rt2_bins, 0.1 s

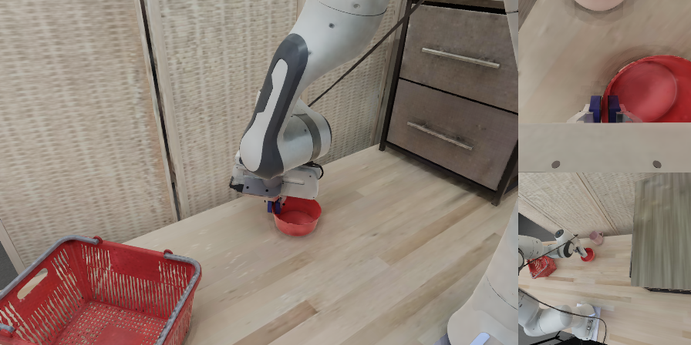R 482 97 39, 1 0 -100, -76 -65 0, 7. Camera -72 490 566, 72 -45 -53, -54 -84 -2

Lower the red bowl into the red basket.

0 128 129 140 128 128 128 255
